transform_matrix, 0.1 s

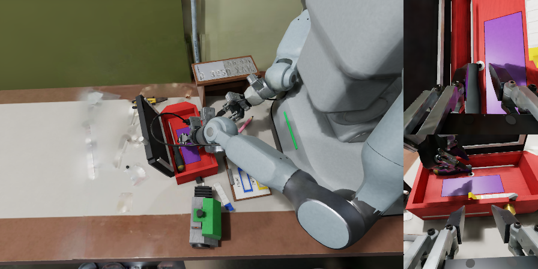R 283 -109 142, 75 13 -65, 17 -99 0, 40. L 429 -63 97, 45 -42 -79, -89 -17 -42, 29. Camera 379 439 911, -3 -54 -84, -100 8 -1
right matrix: 0.636 0.172 0.752 0.283 0.111 -0.985 0.131 -0.109 0.763 0.000 -0.646 0.142; gripper: 0.040
left matrix: -0.039 -0.892 0.450 0.429 -0.889 -0.175 -0.423 -0.063 0.456 -0.417 -0.786 0.097; gripper: 0.029

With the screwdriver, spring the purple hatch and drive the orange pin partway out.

right matrix: 0.637 0.173 0.752 0.283 0.112 -0.985 0.132 -0.109 0.763 0.000 -0.646 0.142
left matrix: -0.021 -0.895 0.446 0.434 -0.890 -0.187 -0.417 -0.064 0.456 -0.405 -0.792 0.094
